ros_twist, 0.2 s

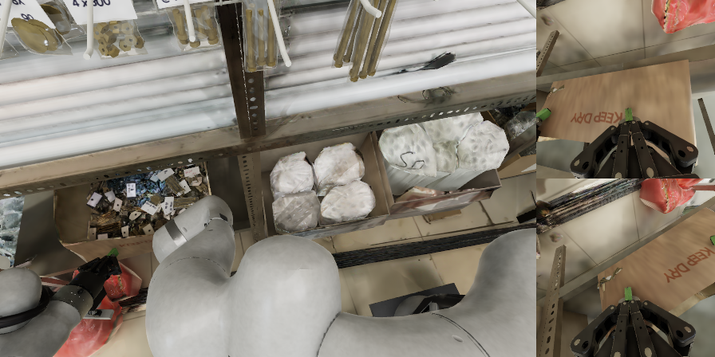R 376 173 115, 55 23 -80, 17 91 37, 0. L 378 411 118, 74 -24 -63, 20 97 -13, 0. Camera 100 -10 1002, 43 -10 -90, -22 -98 0

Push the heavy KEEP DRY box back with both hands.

right_twist: {linear: {x: -0.166, y: -0.012, z: -0.056}, angular: {x: -0.07, y: 0.23, z: 0.01}}
right_gripper: {position: 0.000}
left_twist: {linear: {x: -0.132, y: -0.008, z: -0.042}, angular: {x: -0.02, y: 0.18, z: -0.05}}
left_gripper: {position: 0.000}
